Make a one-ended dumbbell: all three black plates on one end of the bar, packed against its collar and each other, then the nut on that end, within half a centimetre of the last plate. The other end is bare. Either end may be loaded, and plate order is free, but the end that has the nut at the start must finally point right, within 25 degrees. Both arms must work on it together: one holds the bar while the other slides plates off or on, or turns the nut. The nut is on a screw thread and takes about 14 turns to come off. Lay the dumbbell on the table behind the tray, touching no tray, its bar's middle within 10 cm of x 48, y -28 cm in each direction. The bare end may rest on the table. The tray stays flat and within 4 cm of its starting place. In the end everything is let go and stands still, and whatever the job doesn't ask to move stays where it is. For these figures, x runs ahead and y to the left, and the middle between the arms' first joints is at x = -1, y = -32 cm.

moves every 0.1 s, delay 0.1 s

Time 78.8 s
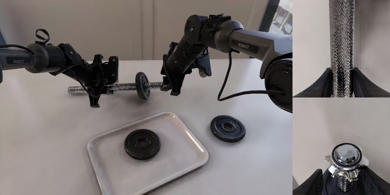C540 R512600384469587539496540408051 L469609391533579552497556417025

R516530523
R514520512503502500500
R509510500503502501500
R501494484503501501500
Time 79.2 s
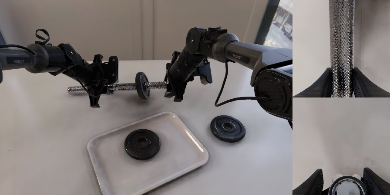C540 R516609387471587539496540408051 L469609391533579552497556417025

R496481472
R493470481
R491468490
R493482496
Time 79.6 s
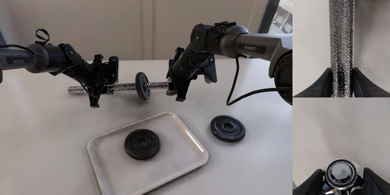C540 R515600382470586542494542410051 L469609390533579551496556417025

R498493498
R502499500
R502502500
R502502500
